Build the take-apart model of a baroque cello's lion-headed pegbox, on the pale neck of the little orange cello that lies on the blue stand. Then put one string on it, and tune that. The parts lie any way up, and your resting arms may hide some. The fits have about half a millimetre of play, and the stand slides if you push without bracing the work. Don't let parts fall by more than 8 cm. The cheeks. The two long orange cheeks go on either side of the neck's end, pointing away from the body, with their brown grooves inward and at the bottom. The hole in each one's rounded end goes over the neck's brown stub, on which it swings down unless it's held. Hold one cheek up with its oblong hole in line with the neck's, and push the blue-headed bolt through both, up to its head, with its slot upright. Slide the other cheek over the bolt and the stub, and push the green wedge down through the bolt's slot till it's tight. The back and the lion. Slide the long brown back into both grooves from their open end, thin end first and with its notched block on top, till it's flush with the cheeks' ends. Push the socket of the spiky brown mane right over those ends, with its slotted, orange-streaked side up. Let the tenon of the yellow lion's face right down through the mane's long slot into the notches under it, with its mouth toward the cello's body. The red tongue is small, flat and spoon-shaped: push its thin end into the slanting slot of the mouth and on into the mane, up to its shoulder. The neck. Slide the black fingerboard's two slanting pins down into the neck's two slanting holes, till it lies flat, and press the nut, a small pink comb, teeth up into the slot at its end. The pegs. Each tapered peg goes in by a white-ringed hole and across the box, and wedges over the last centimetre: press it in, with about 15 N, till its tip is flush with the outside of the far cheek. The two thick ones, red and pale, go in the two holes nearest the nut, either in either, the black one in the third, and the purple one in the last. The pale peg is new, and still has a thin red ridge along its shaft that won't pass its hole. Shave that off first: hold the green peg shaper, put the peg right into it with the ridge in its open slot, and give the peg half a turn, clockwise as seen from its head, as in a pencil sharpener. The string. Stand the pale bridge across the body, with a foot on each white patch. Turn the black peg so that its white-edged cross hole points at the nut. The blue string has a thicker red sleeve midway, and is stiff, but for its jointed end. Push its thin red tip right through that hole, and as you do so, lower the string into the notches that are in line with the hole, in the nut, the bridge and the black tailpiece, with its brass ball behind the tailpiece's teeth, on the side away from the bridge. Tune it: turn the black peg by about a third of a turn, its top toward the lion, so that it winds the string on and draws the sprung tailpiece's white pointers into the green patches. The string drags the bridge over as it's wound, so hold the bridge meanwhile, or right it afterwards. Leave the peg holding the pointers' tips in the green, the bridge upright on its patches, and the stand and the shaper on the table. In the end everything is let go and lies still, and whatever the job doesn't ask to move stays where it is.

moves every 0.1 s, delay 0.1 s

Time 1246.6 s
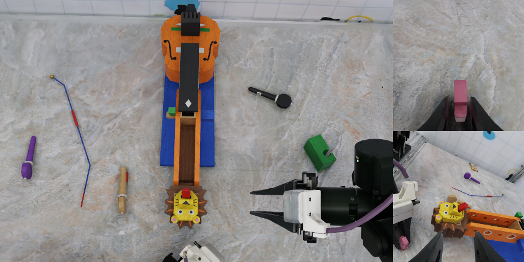C562 R525663302406533511502472596028 L509708289561553559569501427019

R498513500454512495500 L461489481498497509500
R498513499455513494500 L453480496497494510500
R498514498455513493500 L448471510496491509500
R497513498455513492500 L454460520497489504500
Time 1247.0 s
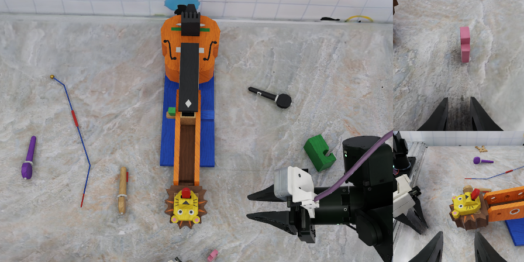C562 R524667302408539507511508599028 L498705285556561557568505427019

R497513498455514492500 L459459523497489502500
R498513498456514491500 L471466518498492500500
R498514497456515491500 L484465515500494497500
R498513497457515490500 L499466512502496493500
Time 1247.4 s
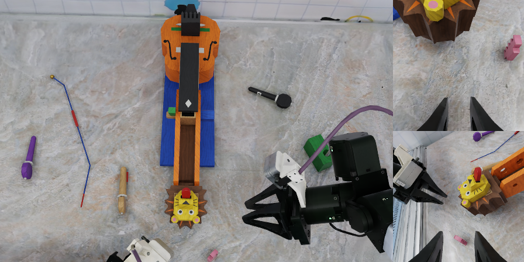C562 R523671302412547501526546585028 L485697291547565560576505435019

R498513497457515489500 L508466511504497491500
R498513497458516488500 L511469510504498490500
R498513497458516487500 L512469510504498490500
R498514495458517486500 L512468511505498489500
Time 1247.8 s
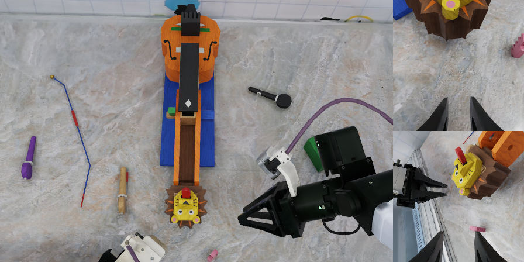C562 R522675302416554494542571556028 L484697291546566559576505435019

R498513495458517485500 L512468511505498489500
R499514495459517484500 L512468511505498489500
R499513495459518483500 L512468511505498489500
R499514495460518481500 L512471509505499490500
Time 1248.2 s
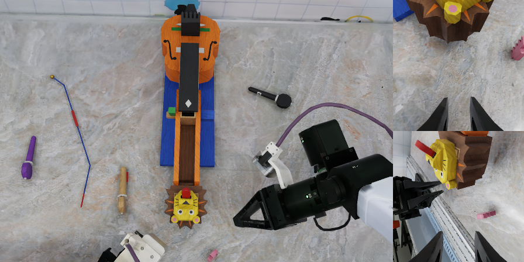C562 R521680302422561484559579514028 L485693292548563561577502436019

R499514494460518480500 L508480506504499493500
R500514493461518479500 L505490503503500496500
R501514492461519478500 L503495502
R502514491461519477500 L502496502
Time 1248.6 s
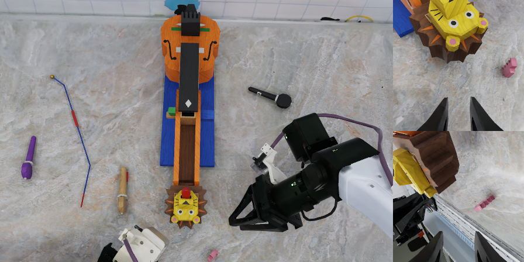C562 R520685302429566475571566476028 L487690293551560562577501436019

R501514491461519476500 L501497502
R502514491462519475500 L500499501
R502514490463519474500
R502513490466517474500
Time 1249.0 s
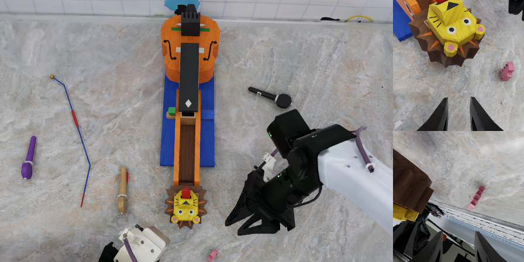C562 R519690302437569465574539445028 L487689293552559562577500436019

R502512490468516474500
R502511491473512477500 L498501501
R503509491477510480500
R503506491482506485500
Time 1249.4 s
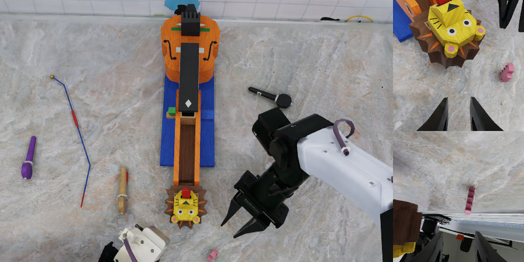C562 R518694302443571458571516431028 L487689293552559562577500436019

R504504491486504488500
R504502492489501491500
R504501491491500493500
R504501491492499494500
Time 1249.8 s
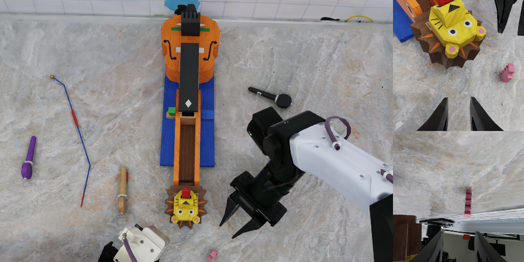C562 R518695302445572457569509428028 L487689293551559563577500436019

R504501491492499494500
R504501491492499494500
R504500491493499495500
R505499492494500496500
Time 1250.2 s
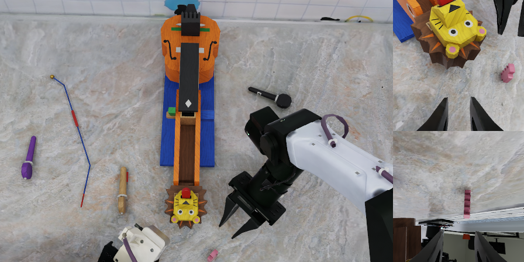C562 R518695301447571454570505428028 L487689293551559563577500436019

R504499494496500497500
R502499497
hold
hold
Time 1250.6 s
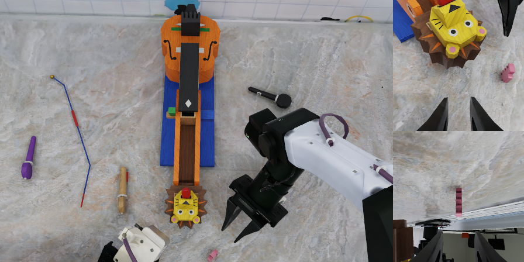C562 R519695300449571451570500428028 L487689293551559563577500436019

hold
hold
R490511498501501502500
R481521496502502503500
R479527491502501503500
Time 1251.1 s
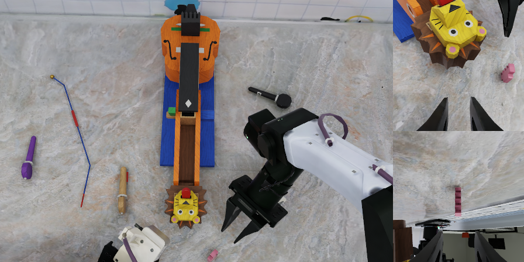C562 R517697298451572451570499429028 L487689293551559563577500436019

R481527488501501503500
R485521490500502504500
R488515492500501504500
R491510495500501504500
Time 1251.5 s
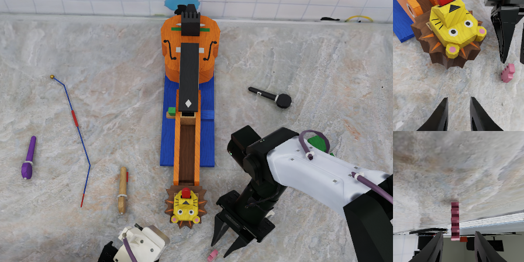C562 R514703294452572450571497429028 L487689293551559563577500436019

R493506498500501505500
R495504500500502505500
R496503500500502505500
R496503499500502505500
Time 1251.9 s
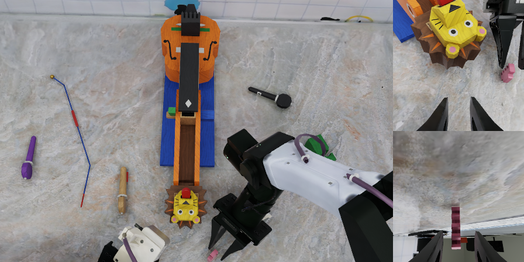C562 R513704294452572450571498429028 L487689293551559563577500436019

R496502499500501505500
R496501500500501504500
R496499502501501503500
R498499501
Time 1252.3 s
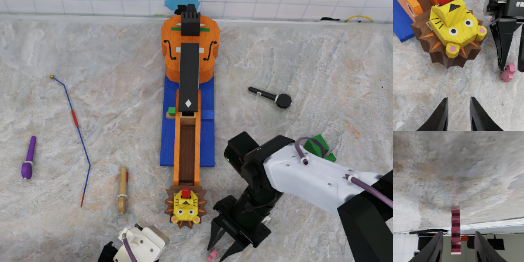C562 R512705293450571450570500429028 L487689293551559563577500436019

hold
hold
hold
hold
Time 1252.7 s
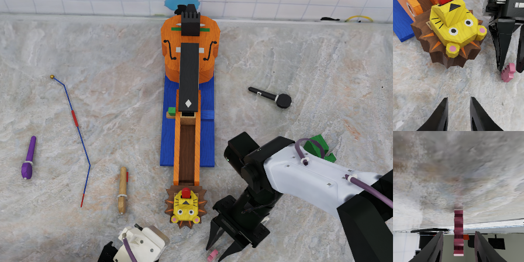C562 R512705293449570450570500428028 L487689293551559563577500436019

R501499500500500500472
R501499500500500500472
R501499500500500500489
R500499500500500500493
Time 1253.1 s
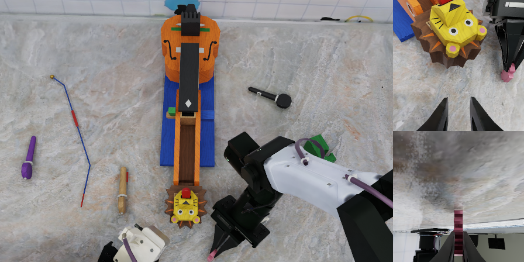C562 R512705293449570450570500428007 L487689293551559563577501436019

R500499500500500500493
R500499500500500500493
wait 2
R503485497498500499493
R506471495497500498493
R503463498499500499493
R499459504502500501493
R498470505
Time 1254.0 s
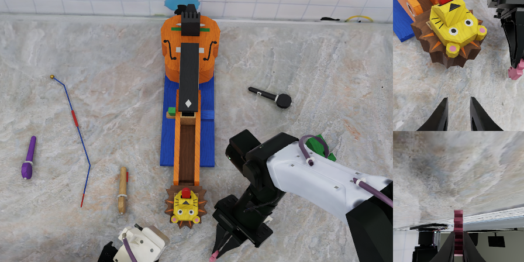C562 R512698293449570450570500428007 L487689293551559563577501436019

R500482502
R502491499
R502493500
R501493501
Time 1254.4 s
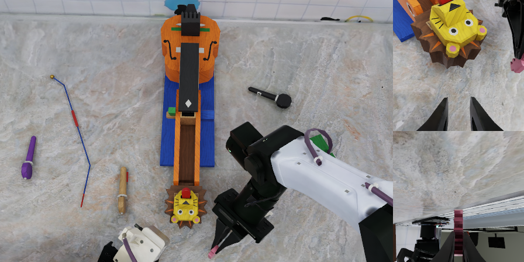C562 R512695293449570450570500428007 L487689293551559563577501436019

R500493501
R500493502
R500495502
R500497501
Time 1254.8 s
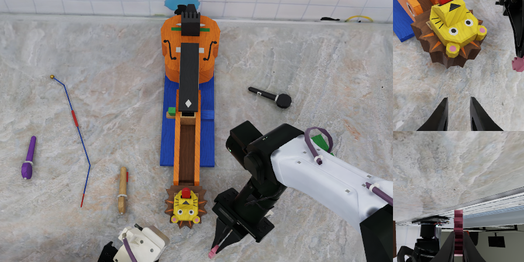C562 R512694293449570450570499428007 L487689293551559563577501436019

R501498501
hold
hold
hold
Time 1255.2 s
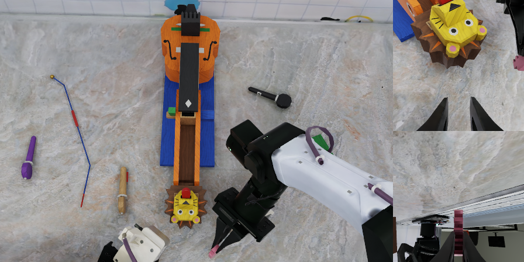C562 R512693293449570450570500429007 L487689293551559563577501436019

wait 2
R510490502508489503493
R519480503514479505494
R523470512523472508493
R525466517528468510493
R520470522530466510493
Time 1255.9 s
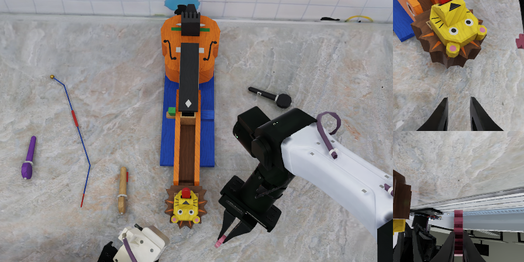C562 R516682299451576456582523448007 L487689293551559563577501436019

R516475525531466510493
R509482528531466509493
R505487530531466509493
R500491534532466509493
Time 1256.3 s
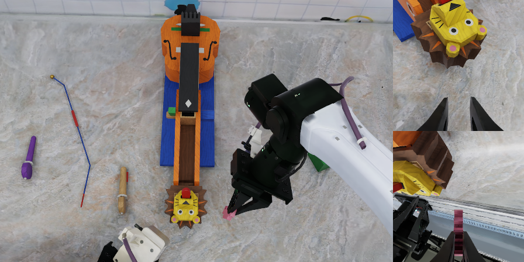C562 R517671308452582468588546487007 L487689293551559563577501436019

R496495537532466509493
R491501540532467509493
R488506543532467509493
R484509547533467509493
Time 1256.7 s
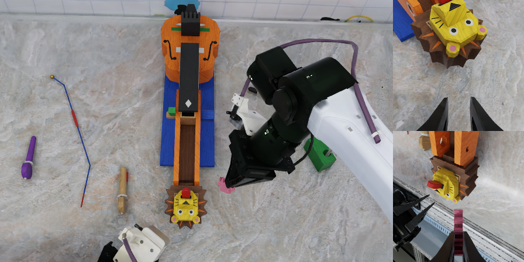C562 R515666316451584478579554528007 L487689293551559563577501436019

R480509552535467510493
R476508555537467511493
R475508556537467512493
R474508556537467512493
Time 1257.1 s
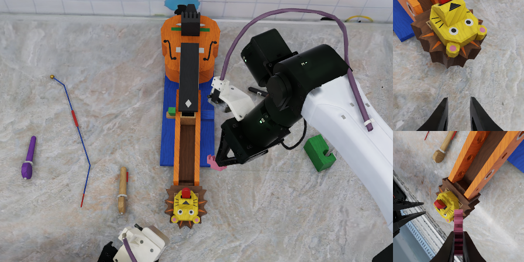C562 R511664325447584486562549561007 L487689293551559563577501436019

R474507556538467513493
R473505553537467514493
R472503551536466515493
R474501549534468515493
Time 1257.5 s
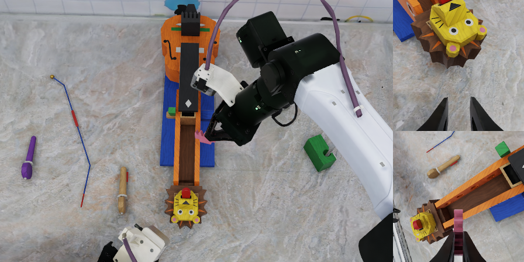C562 R507664337441581495535531589007 L487689293551559563577501436019

R476500546532470514493
R480501540527475512493
R481501536523480511493
R484506530517486509493
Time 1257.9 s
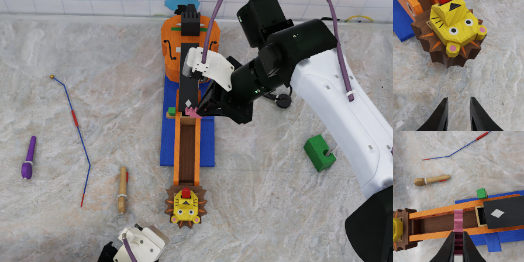C562 R504662346434575499510509599008 L487689293551559563577501436019

R485512526512491507493
R487519522509495506493
R487524520507497505493
R489530516504498504493
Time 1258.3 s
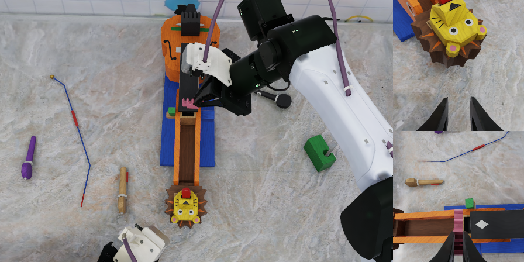C562 R502663349432573501504502600008 L487689293551559563577501436019

R492533511501498503493
R492525511502498503493
R492518511503498504493
R491514511503498504493
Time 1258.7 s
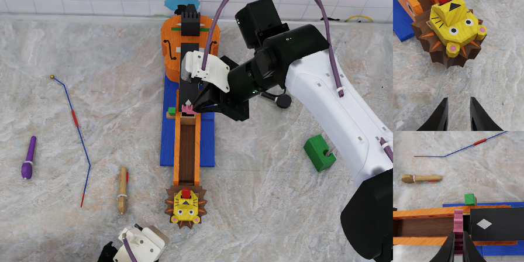C562 R502668349432573500503503600008 L487689293551559563577501436019

R492514511503498504493
R492513510502498503493
R492513510502499503493
R493513509502499503493
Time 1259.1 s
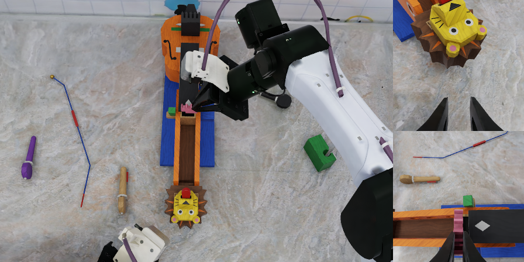C562 R502668350431572500503502600008 L487689293551559563577501436019

R494512508
R495508507
R497502505
R498498502
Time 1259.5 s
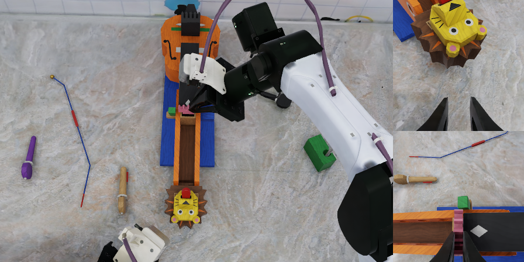C562 R501672352430571500502501600008 L487689293551559563577501436019

R500497500
R500498499
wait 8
R501502498
R501505497
R501505497
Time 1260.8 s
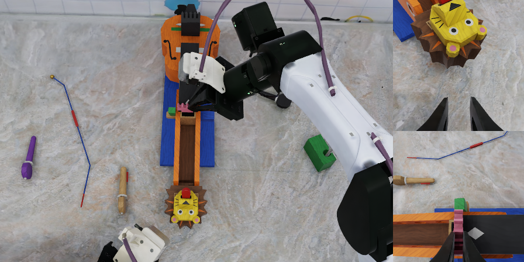C562 R500672352429571500502502600008 L487689293551559563577501436019

R501502499
R500497501
R500497500
R500496500
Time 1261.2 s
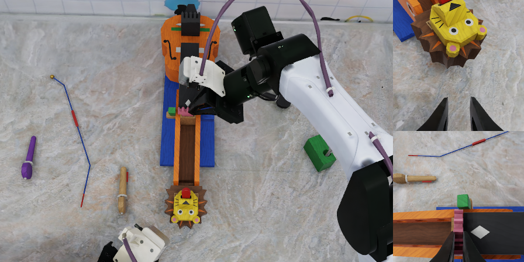C562 R501674352430571500502502600008 L487689293551559563577501436019

R500496500
R500497500
R500497500
R500496500
R500496500
R500497500
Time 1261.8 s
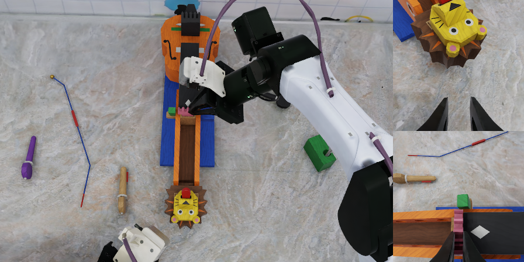C562 R501674352429571500502502600008 L487689293551559563577501436019

R500497500
R501497501
R501497501
R501498501
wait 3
R500500501
R499501501
R499502501
R499503501
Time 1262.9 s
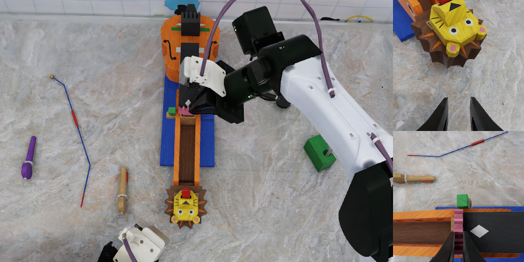C562 R501673352430571501502501600008 L487689293551559563577501436019

R500505501
R500507500
R500507500
R500505500
R500505500
R500505500
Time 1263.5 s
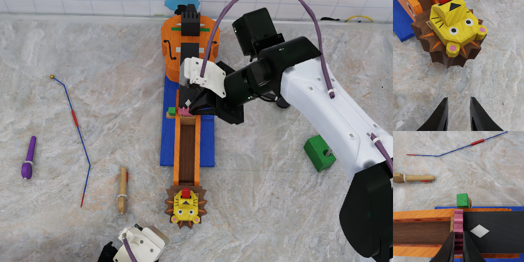C562 R501674352429571501502500600008 L487689293551559563577501436019

R500505500
R500505500
R500505500
R500504500
R500504500
R500504500
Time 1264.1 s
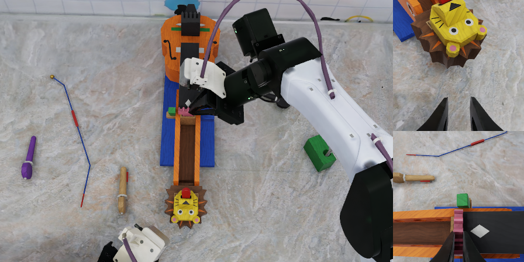C562 R501674352429571501502500600008 L487689293551559563577501436019

R500503500
R500503500
R500503500
R500503500
R500503500
R500503500
R500502500
R500502500
R500502501
R500502500
R500502500
R500502500
R500502500
R500502500
R500502500
R500502501
R501502501
R502505500499500498493
R502508500498500497493
R507519497495501494493
R512530494493502490493
R515539492490503487493
R519548490488503484493
R522556486486503482493
R526564484483504479493
R525563484484503480493
R524562484484503480493
R524562484484503480493
R524562484484503480493
R515545490489502487493
R506528496493501494493
R502515499497500497493
R499502501500499501493
R500503501
R501504501
R500505500
R500504500
R500505500
R500505500
R500505500
R500504500
R500503500
R500501500
R500500500
R500498501
R500499501
R500500501
R502503501500500499493
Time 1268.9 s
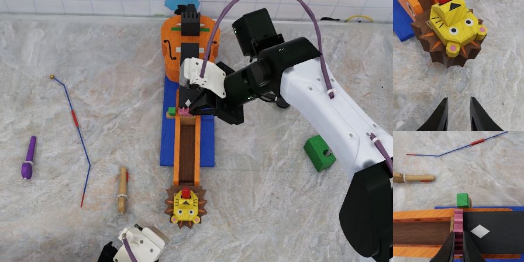C562 R501674352429571501502501600008 L487689293551559563577501436019

R503506500499500498493
R508518497496501494493
R512529495493502490493
R516539492490503486493
R520548490488503483493
R524557486486504480493
R529566483483504477493
R533574479481504474493
R537583476478504471493
R536582476479504472493
R535581477479504473493
R535580477479504473493
R534580477479504473493
R521558485486503483493
R508535494492501493493
R503517498497500497493
R499498502501499501493
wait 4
R500499501
R500498500
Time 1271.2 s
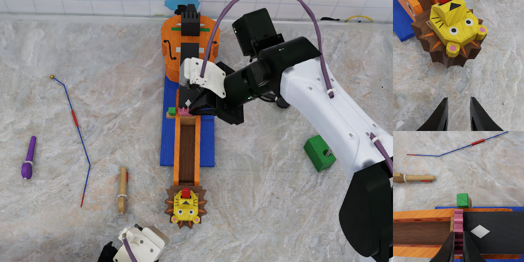C562 R501674352429571500502501600008 L487689293551559563577501436019

R500498500500500500514
R500498500501500501505
R500498501
R500498501501500500495
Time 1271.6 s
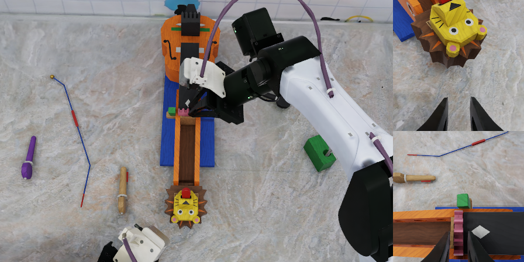C562 R501674352429571500501501600012 L487689293551559563577501436019

R510492496499499500500
R520485491497498499500
R530474495499499498500
R538463500502501498500
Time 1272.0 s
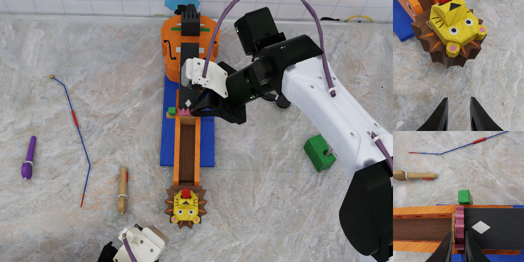C562 R504673351431572499501502600012 L487689293551559563577501436019

R524465506514500495500
R508471508523499491500
R489477504530497487500
R477476501536496486500
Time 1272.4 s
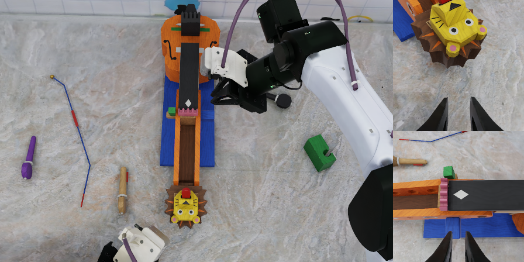C562 R510670355437577509502490599012 L487689293551559563577501436019

R473478498534495487500
R476479499531496490500
R485480503525498493500
R490481502520499496500
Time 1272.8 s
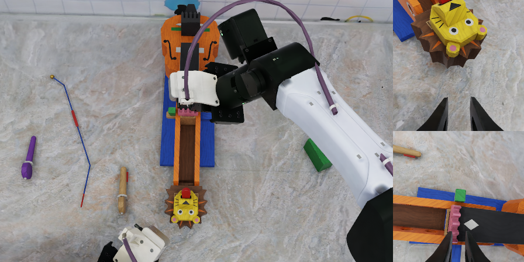C562 R500671351447582522489468594012 L487689293551559563577501436019

R495478503515500499500
R497475503512500502500
R497480501509499503488
R498487499508499503488
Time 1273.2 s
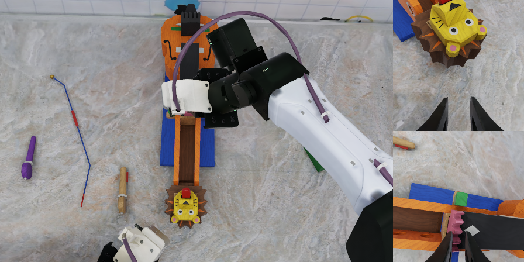C562 R500673351450583525488465593004 L487689293551559563577501436019

R498487502508500504500
R499488503507500503500
R500488502506501502500
R500488501505500502500
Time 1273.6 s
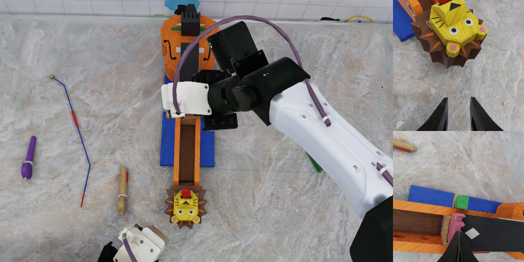C562 R500673351449581527488462592000 L487689293551559563577501436019

R500488501505501502500
R500488501505501502500
R500488501505501502500
R500489502504501501500
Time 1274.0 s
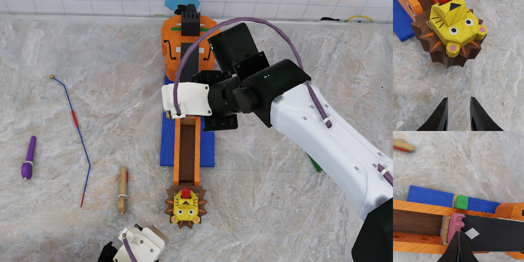C562 R500672351448581529488460591000 L487689293551559563577501436019

R500489501503500501500
R499491500
R498492500
R498494500
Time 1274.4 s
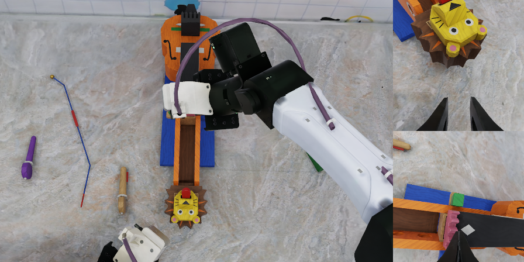C562 R500671351448580531489458590000 L487689293551559563577501436019

R498496500
R498497500
R498497500
R498497500
R498496500
R498497500
R499497500
hold
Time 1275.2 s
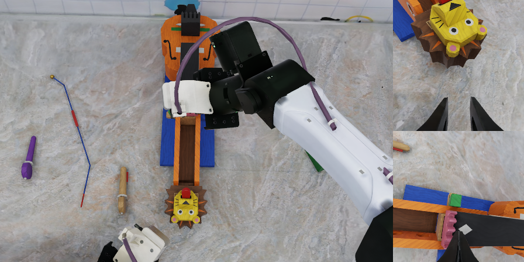C562 R500670352448580531489457590000 L487689293551559563577501436019

hold
hold
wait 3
R499501499
R499503498
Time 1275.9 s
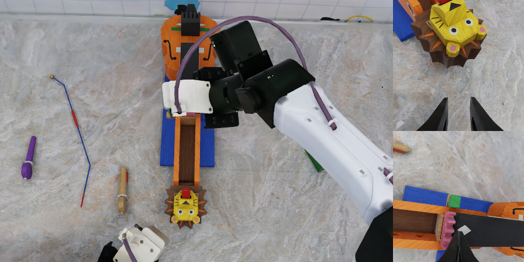C562 R500670352448579531489457590000 L487689293551559563577501436019

R499503499
R499505499
R499506499
R499507499
R501510500
R503513501
R503513500499501499500
R504513499
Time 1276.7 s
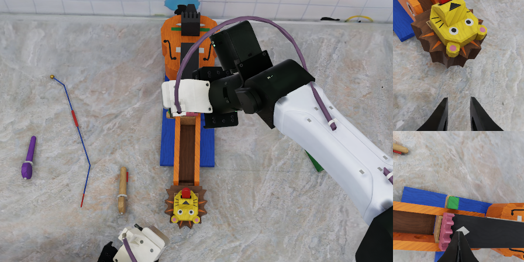C562 R499670352447579531488457589000 L487689293551559563577501436019

R509525492493501494500
R516540486488502490500
R521550480484503487500
R525560476481503484500
